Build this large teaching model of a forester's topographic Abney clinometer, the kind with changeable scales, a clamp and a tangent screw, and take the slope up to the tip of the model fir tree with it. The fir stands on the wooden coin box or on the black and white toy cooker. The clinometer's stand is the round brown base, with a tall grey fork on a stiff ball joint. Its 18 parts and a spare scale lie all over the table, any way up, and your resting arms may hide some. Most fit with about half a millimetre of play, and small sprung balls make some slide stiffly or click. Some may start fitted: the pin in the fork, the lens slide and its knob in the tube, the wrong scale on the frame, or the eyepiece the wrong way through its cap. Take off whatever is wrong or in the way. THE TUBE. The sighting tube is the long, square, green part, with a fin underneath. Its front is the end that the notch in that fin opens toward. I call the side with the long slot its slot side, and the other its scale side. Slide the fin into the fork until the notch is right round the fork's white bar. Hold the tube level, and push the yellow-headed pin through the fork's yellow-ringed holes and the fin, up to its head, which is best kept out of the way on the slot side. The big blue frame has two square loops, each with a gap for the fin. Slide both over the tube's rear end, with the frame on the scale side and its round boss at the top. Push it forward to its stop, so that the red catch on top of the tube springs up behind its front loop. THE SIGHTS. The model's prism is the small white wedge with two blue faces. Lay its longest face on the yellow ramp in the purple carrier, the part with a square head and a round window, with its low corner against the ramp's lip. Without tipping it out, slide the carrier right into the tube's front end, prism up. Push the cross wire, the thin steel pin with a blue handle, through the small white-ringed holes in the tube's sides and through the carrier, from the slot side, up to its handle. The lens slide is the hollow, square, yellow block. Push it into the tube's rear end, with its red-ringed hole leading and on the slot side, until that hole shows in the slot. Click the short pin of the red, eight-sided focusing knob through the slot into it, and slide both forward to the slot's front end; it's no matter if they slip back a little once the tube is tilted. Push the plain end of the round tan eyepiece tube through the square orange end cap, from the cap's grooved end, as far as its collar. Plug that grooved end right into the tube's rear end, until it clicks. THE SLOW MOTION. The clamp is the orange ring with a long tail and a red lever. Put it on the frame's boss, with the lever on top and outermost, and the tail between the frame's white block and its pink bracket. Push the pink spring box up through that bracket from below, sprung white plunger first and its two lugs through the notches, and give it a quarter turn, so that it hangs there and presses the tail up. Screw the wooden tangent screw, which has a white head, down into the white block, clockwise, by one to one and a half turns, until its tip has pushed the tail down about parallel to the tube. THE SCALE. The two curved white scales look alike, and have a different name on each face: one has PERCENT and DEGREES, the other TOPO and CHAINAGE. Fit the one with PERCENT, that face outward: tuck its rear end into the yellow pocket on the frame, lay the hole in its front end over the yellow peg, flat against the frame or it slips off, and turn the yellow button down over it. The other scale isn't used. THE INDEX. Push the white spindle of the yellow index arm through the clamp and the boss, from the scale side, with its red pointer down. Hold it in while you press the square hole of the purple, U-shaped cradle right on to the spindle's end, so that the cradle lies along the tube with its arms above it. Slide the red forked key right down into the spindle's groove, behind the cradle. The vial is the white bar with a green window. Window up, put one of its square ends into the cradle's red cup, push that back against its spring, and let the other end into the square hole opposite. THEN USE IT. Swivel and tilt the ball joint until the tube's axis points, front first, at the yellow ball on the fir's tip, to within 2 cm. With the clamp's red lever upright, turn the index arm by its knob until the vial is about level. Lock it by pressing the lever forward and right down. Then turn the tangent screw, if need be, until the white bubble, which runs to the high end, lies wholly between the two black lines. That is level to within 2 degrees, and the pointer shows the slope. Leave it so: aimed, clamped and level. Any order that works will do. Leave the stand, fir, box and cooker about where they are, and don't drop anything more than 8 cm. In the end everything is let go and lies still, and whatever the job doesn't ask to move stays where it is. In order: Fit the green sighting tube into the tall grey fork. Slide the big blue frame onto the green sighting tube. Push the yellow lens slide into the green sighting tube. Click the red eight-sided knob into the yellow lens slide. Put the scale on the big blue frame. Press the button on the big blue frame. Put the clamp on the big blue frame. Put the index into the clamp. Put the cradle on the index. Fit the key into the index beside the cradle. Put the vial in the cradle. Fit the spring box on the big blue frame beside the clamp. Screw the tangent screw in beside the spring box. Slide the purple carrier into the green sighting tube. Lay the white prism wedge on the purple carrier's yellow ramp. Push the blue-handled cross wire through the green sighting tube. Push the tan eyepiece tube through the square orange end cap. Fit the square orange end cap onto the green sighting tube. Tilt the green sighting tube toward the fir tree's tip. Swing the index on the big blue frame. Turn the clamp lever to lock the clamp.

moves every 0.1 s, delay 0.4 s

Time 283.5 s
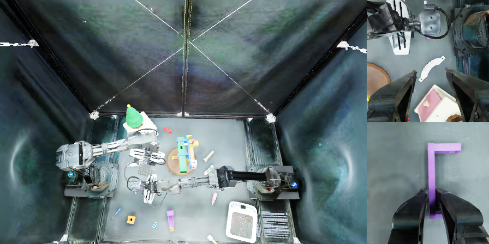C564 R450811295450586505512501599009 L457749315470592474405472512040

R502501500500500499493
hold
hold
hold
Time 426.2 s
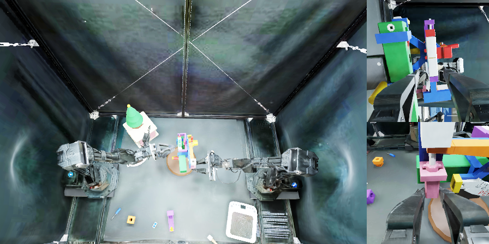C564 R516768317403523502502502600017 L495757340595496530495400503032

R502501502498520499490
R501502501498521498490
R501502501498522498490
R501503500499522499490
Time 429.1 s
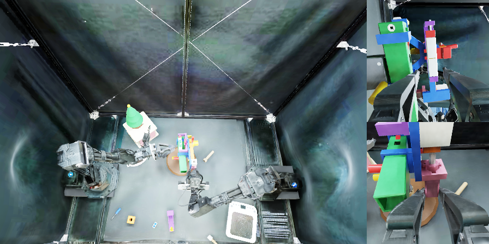C564 R519769317501530595600498499018 L495757340595496530495400503032

hold
hold
R500498493
R501497487
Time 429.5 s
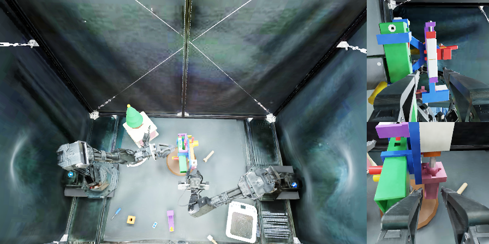C564 R519768317501529596600499500025 L495757340595496530495400503032

R501494483
R500496487
R500496490499501500500
R500497491
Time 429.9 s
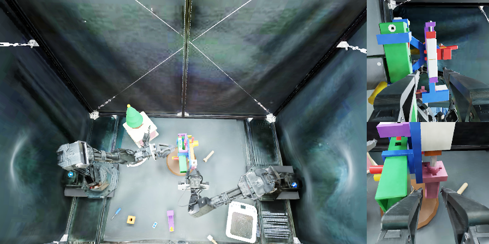C564 R519768316500529596600498500025 L495757340595496530495400503032

R500497491
R500496490
R500496490
R500497491499501501500
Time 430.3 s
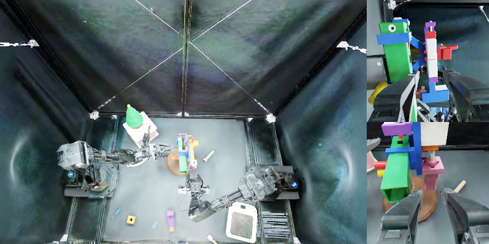C564 R519767312501529596600498500025 L495757340595496530495400503032

R500498494
R500498496
R500499498
hold
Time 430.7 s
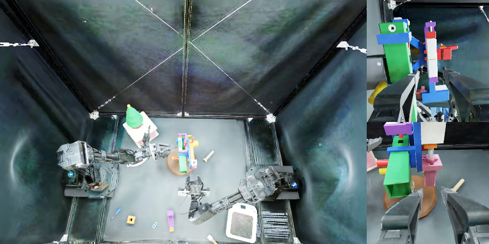C564 R519766309501529596600498500025 L495757340595496530495400503032

hold
hold
hold
hold
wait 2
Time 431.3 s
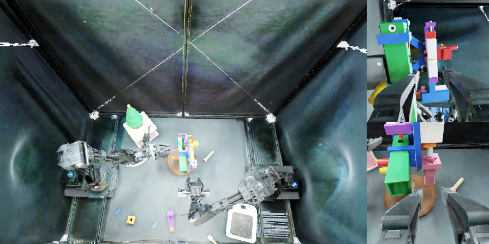C564 R519766309501529596600499499025 L495757340595496530495400503032

R489498491499491500514
R479496482498482499514
R469493468498471499508
R466488460498465499500
R467485452499462499500
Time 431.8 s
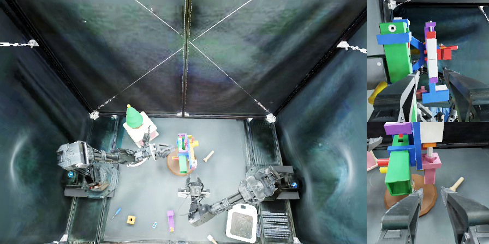C564 R519766308499530595600499501030 L495757340595496530495400503032

R469484448500461499500
R473484445502462498500
R475483443503462498500
R472485444504462499500
